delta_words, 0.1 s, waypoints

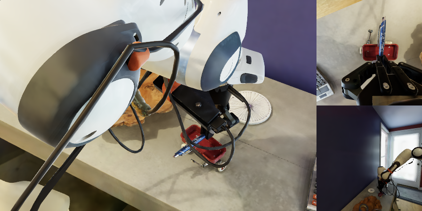R 102 788 644, 0 100 -3, -66 2 75, 11. Camera 862, 0 74 67, 100 0 0

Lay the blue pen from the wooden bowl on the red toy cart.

R right 11 down 12 away 11 tipaway 2 ccw 1 close 11
